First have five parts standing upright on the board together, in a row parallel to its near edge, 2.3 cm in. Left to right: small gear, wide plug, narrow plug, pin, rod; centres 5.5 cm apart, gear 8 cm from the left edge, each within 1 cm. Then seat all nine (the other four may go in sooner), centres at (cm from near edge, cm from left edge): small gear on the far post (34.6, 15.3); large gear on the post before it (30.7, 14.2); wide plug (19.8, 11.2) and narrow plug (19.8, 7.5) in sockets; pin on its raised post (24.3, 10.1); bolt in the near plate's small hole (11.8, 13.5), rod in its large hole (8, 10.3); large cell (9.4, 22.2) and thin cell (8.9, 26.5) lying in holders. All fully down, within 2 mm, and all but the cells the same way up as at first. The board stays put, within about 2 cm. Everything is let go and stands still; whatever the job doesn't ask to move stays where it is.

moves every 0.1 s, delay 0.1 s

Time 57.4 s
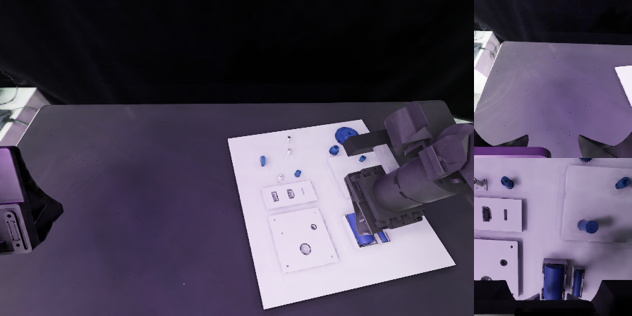C557 R563610283495599516597501524039 L434572278493567574600502508074

R507460524515505505500
R509466529518506505500
R507470532519506505500
R505471539521506505500
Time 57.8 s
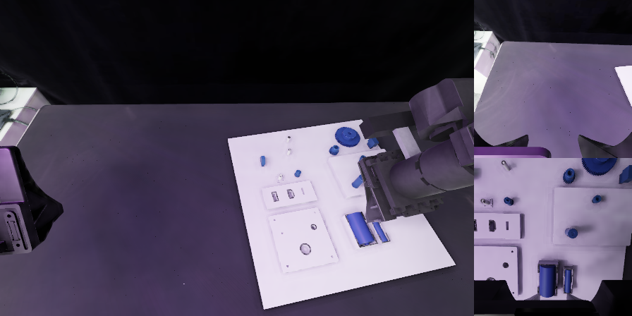C557 R566604287494597523598501520039 L434572278493567574600502508074

R507474547525508505495
R510476553528510505495
R514485556528512504495
R517495555526513502500
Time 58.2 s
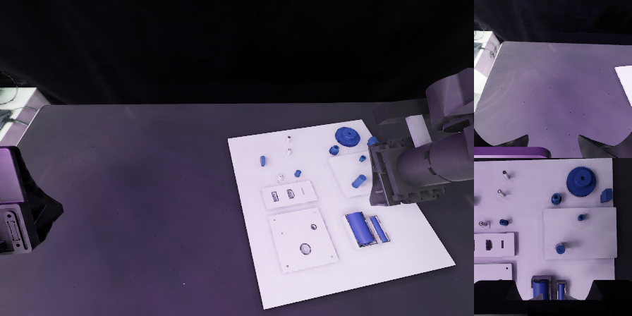C557 R569603297494592538599500514034 L434572278493567574600502508074

R515501546520511501500
R515501548521511501500
R517500553524512501500
R519502555527514501500
